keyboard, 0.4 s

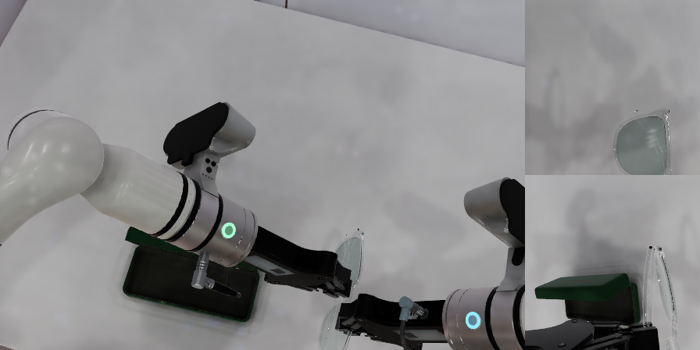R 88 662 133, -61 78 14, 74 62 -24, 5. L 78 647 167, 73 67 -15, 65 -74 -14, 7. Camera 785, 0 91 41, 100 0 0

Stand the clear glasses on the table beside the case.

R> a1 r1 w1 x5 L> z15
